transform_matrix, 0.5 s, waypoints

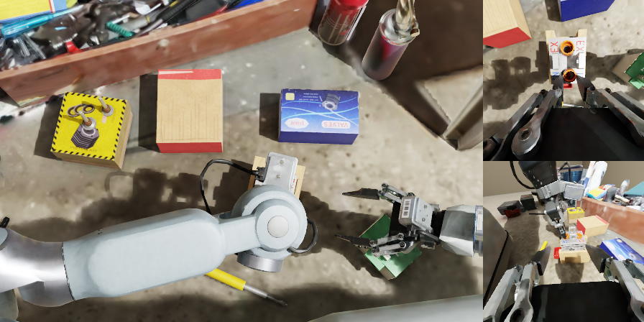R 256 -121 198, 31 85 -42, 94 -34 0, 69. L 290 -9 138, 21 -9 -97, -34 -94 1, 25. Camera 110 67 1177, 26 -3 -97, -13 -99 0
right matrix: 0.144 0.941 0.307 0.256 0.394 -0.339 0.854 -0.121 0.908 -0.002 -0.420 0.198; gripper: 0.069
left matrix: 0.915 -0.341 0.215 0.290 -0.330 -0.940 -0.087 -0.009 0.231 0.008 -0.973 0.138; gripper: 0.025

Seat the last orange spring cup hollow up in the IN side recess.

right matrix: 0.144 0.941 0.307 0.257 0.395 -0.339 0.854 -0.121 0.907 -0.001 -0.420 0.198; gripper: 0.070
left matrix: 0.916 -0.345 0.203 0.292 -0.334 -0.939 -0.087 -0.007 0.221 0.012 -0.975 0.136; gripper: 0.000
